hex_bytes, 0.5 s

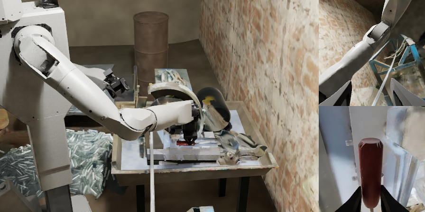R 151 1151 1636, 2 98 18, -1 -18 98, 24. L -190 893 1698, 24 -29 -93, -84 42 -35, 51. Camera 1260, 0 50 87, 100 0 0

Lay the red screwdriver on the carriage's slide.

8167F99F67E67F37F5D6C7FB7FB7FC7F97FA8036B3
